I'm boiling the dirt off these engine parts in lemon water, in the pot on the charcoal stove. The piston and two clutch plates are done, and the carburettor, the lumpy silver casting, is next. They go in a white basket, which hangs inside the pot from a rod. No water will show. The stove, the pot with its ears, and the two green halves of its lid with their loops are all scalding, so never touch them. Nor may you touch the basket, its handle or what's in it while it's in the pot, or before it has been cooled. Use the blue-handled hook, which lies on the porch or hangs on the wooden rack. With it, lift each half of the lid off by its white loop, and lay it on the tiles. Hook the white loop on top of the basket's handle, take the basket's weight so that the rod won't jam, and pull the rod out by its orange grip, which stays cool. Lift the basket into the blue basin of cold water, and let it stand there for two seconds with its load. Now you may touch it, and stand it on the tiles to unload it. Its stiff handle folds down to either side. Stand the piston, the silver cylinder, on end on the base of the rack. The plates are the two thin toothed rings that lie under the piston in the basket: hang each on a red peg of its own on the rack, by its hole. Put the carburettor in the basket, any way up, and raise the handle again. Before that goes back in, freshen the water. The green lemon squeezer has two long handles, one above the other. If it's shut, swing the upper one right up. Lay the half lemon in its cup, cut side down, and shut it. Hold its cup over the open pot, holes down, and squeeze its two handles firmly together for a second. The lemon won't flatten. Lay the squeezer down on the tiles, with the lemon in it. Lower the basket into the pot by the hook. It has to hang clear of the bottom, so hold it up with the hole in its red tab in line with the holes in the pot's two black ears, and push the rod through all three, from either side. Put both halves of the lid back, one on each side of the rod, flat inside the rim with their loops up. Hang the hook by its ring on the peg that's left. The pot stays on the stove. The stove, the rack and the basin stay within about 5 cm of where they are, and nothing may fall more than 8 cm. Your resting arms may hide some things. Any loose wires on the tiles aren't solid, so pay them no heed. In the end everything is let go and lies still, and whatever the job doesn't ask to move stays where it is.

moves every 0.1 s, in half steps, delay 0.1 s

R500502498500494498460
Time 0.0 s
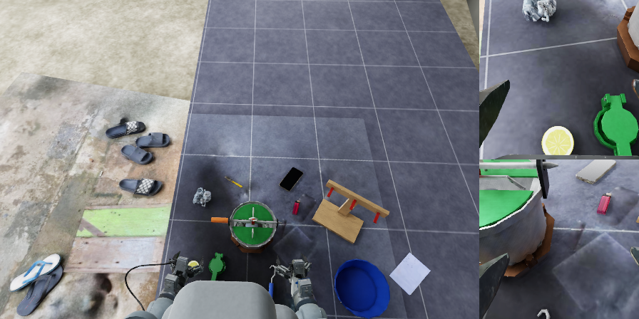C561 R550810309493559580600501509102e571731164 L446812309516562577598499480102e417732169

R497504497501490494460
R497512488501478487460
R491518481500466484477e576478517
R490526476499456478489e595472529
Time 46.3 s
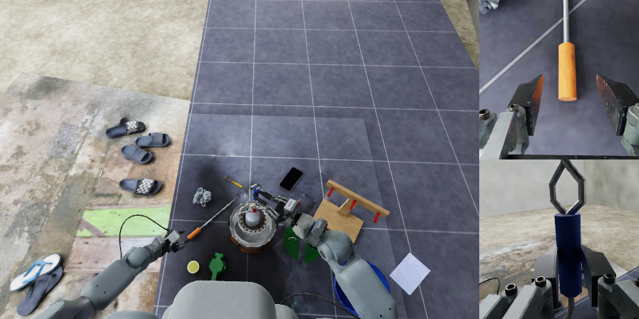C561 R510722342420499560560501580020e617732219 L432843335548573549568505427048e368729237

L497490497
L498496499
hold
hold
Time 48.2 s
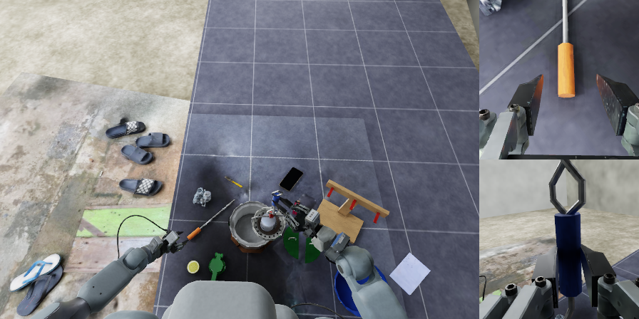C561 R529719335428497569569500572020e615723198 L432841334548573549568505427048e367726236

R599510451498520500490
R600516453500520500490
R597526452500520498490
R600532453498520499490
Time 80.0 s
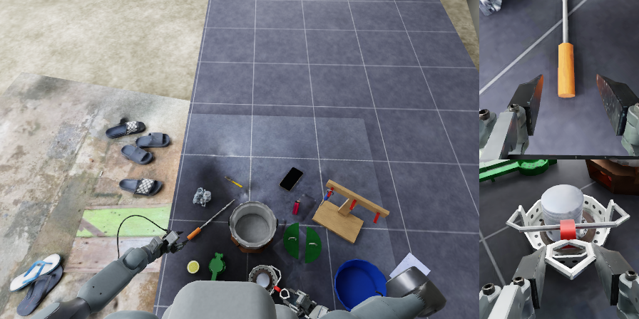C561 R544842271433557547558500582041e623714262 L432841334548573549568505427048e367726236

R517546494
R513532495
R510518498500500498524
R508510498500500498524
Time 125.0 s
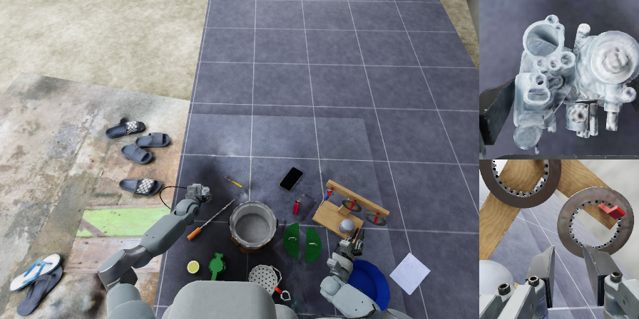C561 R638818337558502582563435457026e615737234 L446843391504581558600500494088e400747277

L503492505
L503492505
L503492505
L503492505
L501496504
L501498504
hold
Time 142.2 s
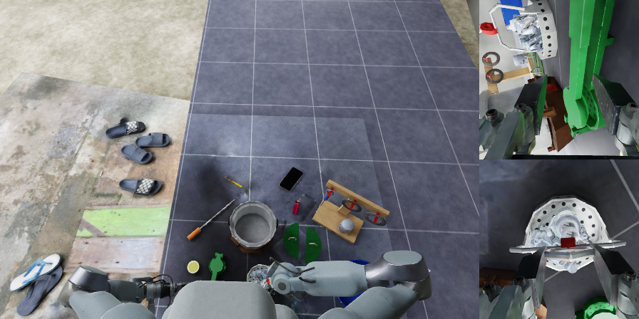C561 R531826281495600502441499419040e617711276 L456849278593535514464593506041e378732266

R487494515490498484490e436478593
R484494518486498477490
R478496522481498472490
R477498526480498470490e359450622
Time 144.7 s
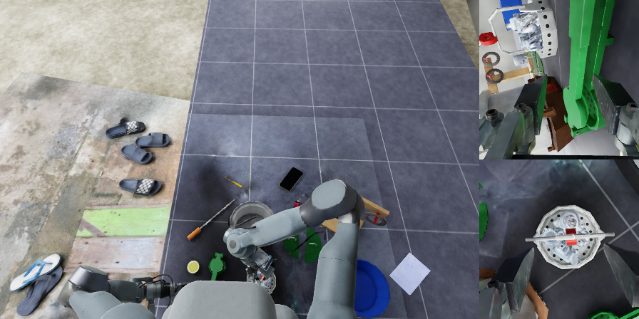C561 R522809288528594480442499419063e569680317 L456849278593535514464593506041e378732266

hold
L511504502
L519508504
L536514506
L546520510
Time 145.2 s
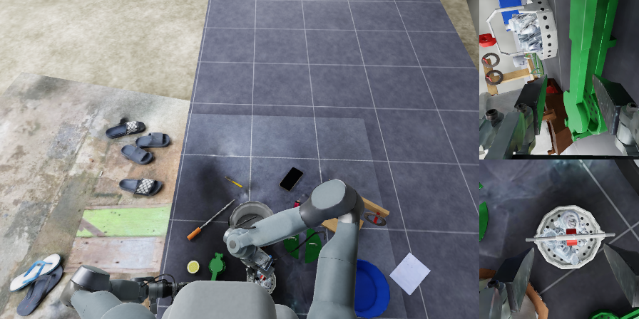C561 R522809288528594480442500419063e569680317 L459850279593535514463593506041e379734267

L545518508
L539514507
L521512503
L515506503
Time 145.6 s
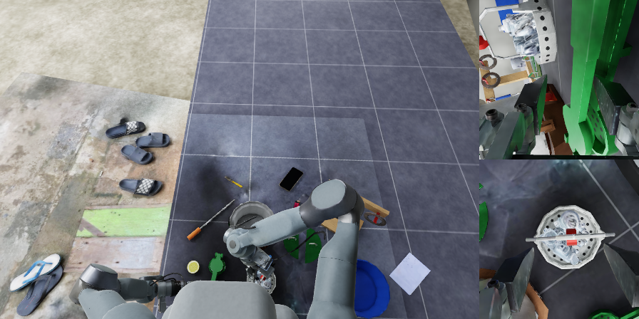C561 R522809288528594480442500419063e569680317 L467853280593535514464593506041e383737268

L505492503494496501500
L501478506485492499500
L501448512470486495500
L505428519457482492500
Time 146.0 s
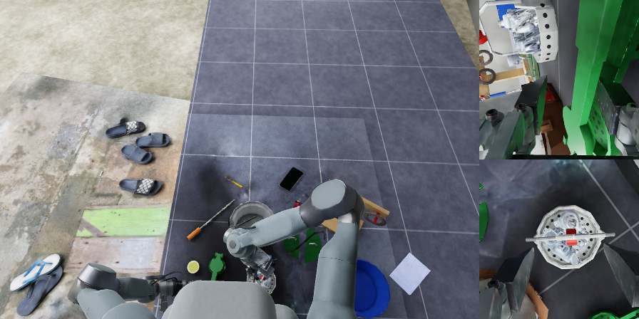C561 R522809288528594480442500419063e569680317 L468851281592537514463593497041e381735269

L509416531449480494500
L514416540447478494500
L516420552450476496500e458438489
L518428557448478498500e464444488
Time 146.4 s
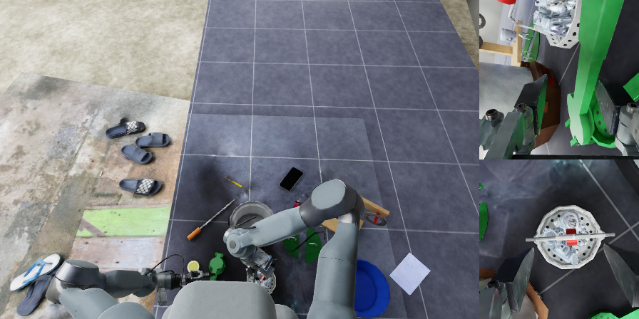C561 R522809288528594480442500419063e569680317 L468838287590541514468585458041e372722269

L520436565451476500500
L519442570451474500500
L518454566451474500500
L518464568453474501500
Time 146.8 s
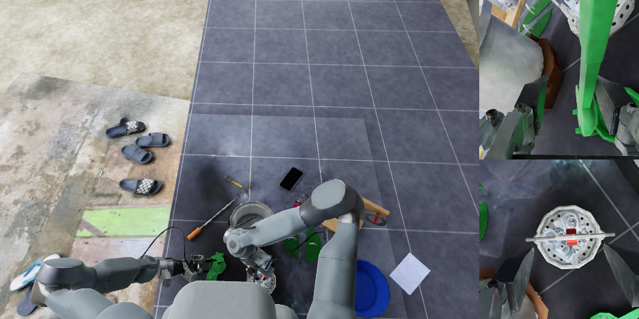C561 R522809288528594480442500419063e569680317 L470827300587547514479561424041e368714269

L516476566453474501500
L515484564451472501500
L514496560451472503500
L514502558453470503500
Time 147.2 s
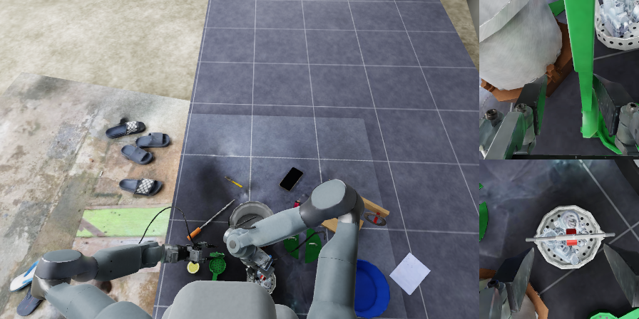C561 R522809288528594480442500419063e569680317 L473823313584554513496529404041e369710273

L513510554458470504500e514516515
L513514553458470504500e515520513
L512516549464474503500
L509518547469478501500
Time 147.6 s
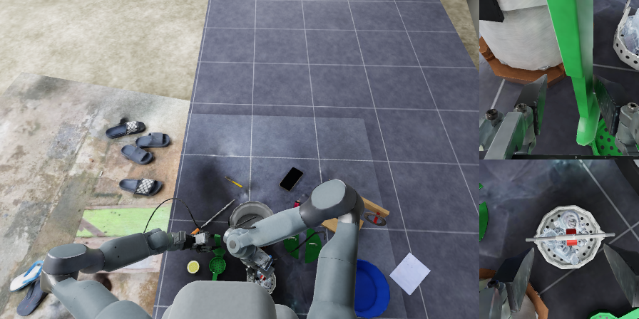C561 R522809288528594480442500419063e569680317 L476825323580559512517497402041e372712277

L503516536478484503500
L500510527488490503500
L490496511494496501500
L482488500
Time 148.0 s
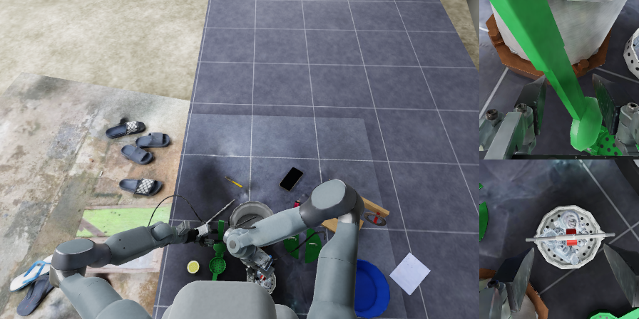C561 R522809288528594480442500419063e569680317 L477827329578562511526484405041e374714280

L463472499
L453462493
L457466494
L474476494e479486474
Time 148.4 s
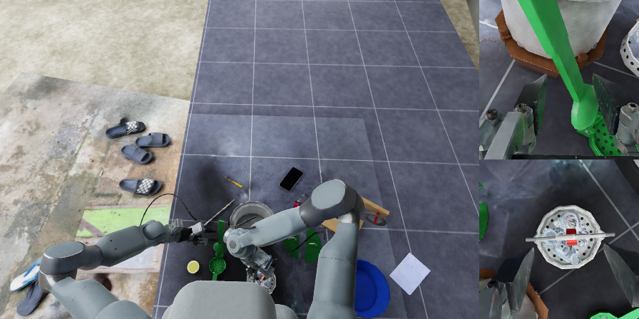C561 R522809288528594480442500419063e569680317 L470822329577562511527484405041e370710277

L492488494e490498484
L497496497
L501500496
hold
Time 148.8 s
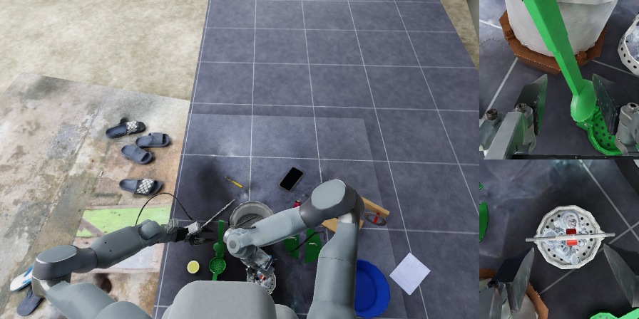C561 R522809288528594480442500419063e569680317 L468820329578562511527484405041e368709274

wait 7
L490508492502502500540
L480514486502506501540
L454532472503514505535
L435544462508522506516
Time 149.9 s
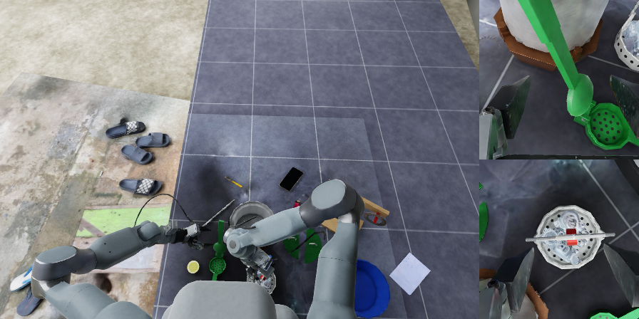C561 R522809288528594480442500419063e569680317 L466821326578562509523485404075e368709274

L412562449508528508505
L400570442509532510500
L395574439511532510500
L397572438511534510500e505526488
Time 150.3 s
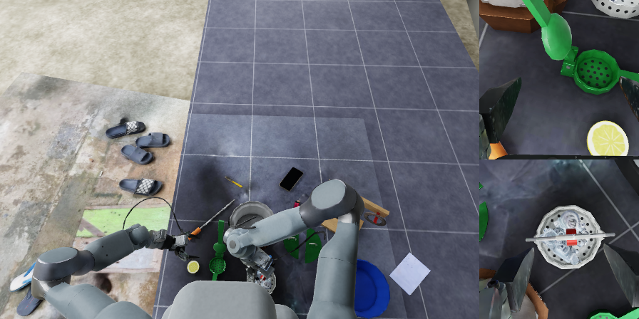C561 R522809288528594480442500419063e569680317 L450832315575566497502493400084e368710273

L406566442509530510500e505528486
L422554457508524506500
L448536473505516505500
L465526484503510503500
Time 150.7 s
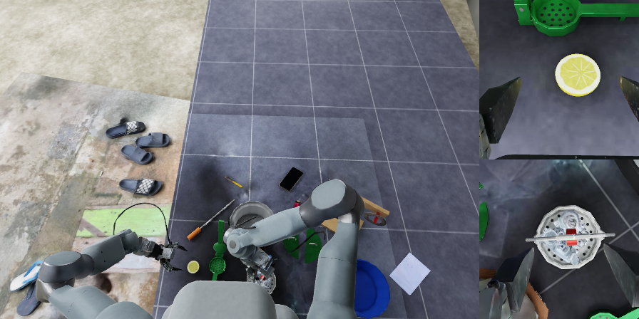C561 R522809288528594480442500419063e569680317 L433844304570570486481499402084e369714271

L484512494
L493506498
hold
hold
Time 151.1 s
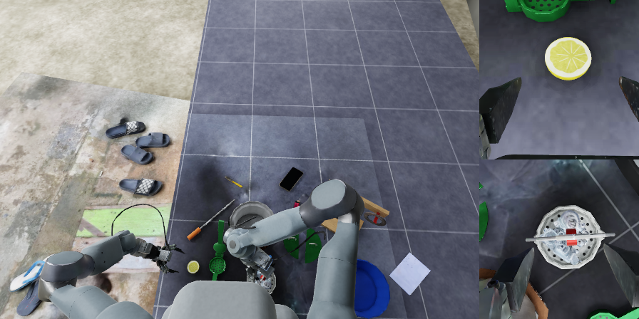C561 R522809288528594480442500419063e569680317 L430846303569571484478499402084e370716272

hold
L508508498
L514514497
L531530493
L539546491
L544548485
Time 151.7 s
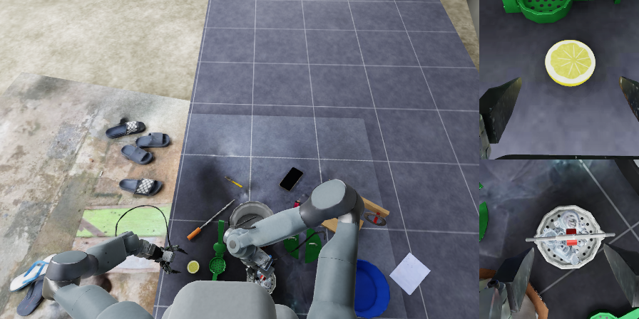C561 R522809288528594480442500419063e569680317 L434850302569571485478500402084e372718273

L536544487e519540493
L525534492e514534488
L524526498
L515518501
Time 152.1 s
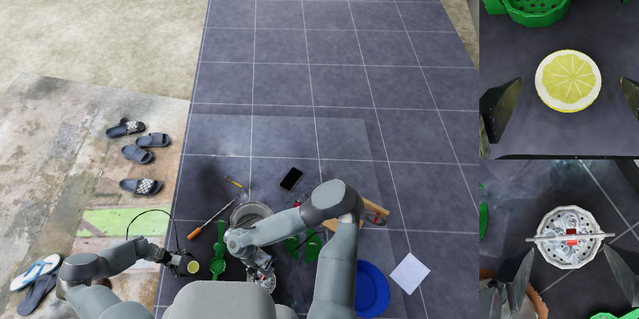C561 R522809288528594480442500419063e569680317 L441858299569571484478499402084e376726273

L508512500
L500506502500498502460
L500502502500498502460
L502500501500500500460
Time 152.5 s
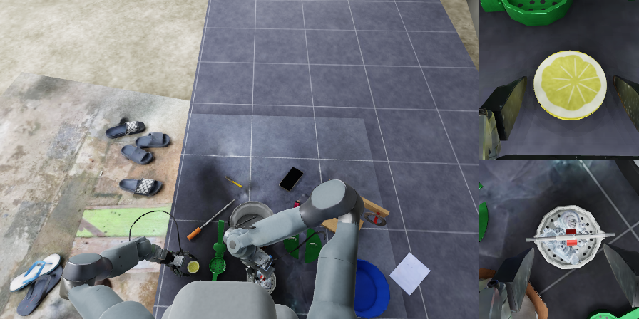C561 R522809288528594480442500419063e569680317 L442860299568571484478499402067e377727273

L500498502500500500460
L500498502500500500460
L500498502502500500460
L500488502
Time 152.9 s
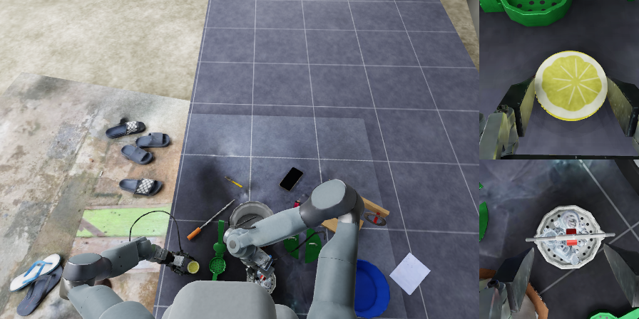C561 R522809288528594480442500419063e569680317 L443860299568571484478499402058e377727273

L500478502
L501454504
L503434505
L505442505e470468476
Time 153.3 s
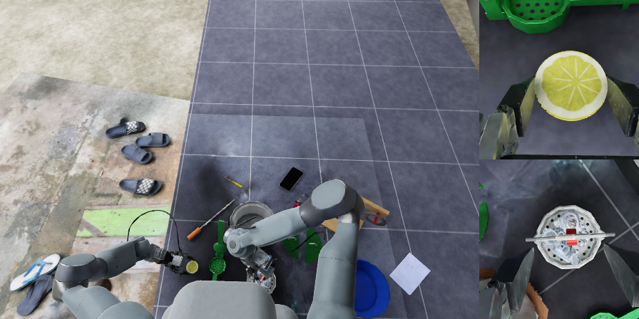C561 R522809288528594480442500419063e569680317 L442854299568572485479499402058e374723271

L511458504e480482478
L511480502
L504492501
hold
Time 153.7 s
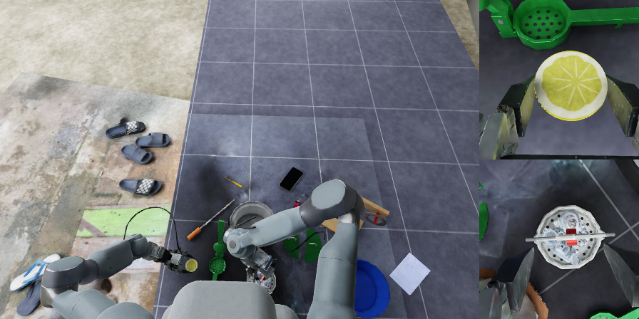C561 R522809288528594480442500419063e569680317 L442848299568571485478500402058e370719268

hold
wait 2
R496500501499504502517 L504498501506502499490
R492500502499506504517 L506496501512504497490
R485500508498516509512 L518490500526510496490
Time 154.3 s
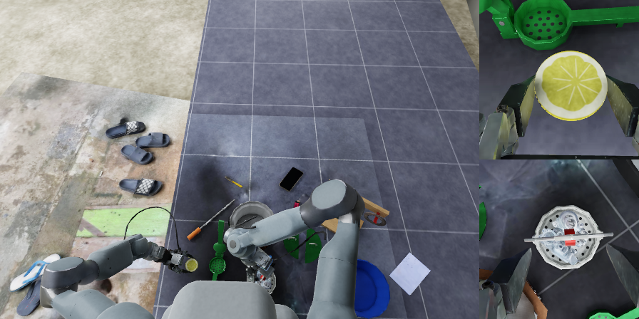C561 R522809288527594479441499419072e570680317 L443847300568572486477503403058e369718268

R476500510497524513500e527490492 L527486500537514493490
R472500513496530517500e536488487 L538478495547518489490
R471500517496530519500 L539476493553520489490
R474502519496534519500 L543474492555520489490
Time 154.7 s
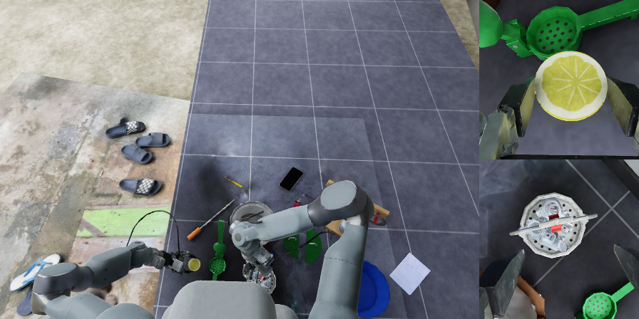C561 R517809289513595473429490430079e576679315 L447845300570571500467532411058e367716263

R467504516496534519500 L544476494555518489490
R466506514496534519500e535496483 L542478494555518489490
R466506514495534522500e531494484 L538480495553520491490
R476506518496532519500 L538480495553520491490e503520477
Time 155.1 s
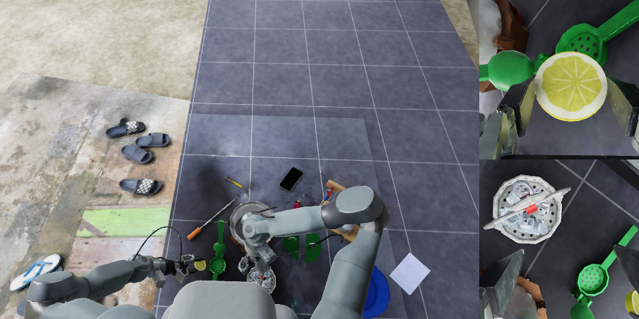C561 R509810292492595469417476449079e586680311 L454841300576563517459567438058e365716258

R478508520496534517500 L538480497555520489490e507528478
R470510513494534520500 L538482495555518489490
R468510514495534522500 L533486498556518493490
R471512515494532520500 L532486496554520493490
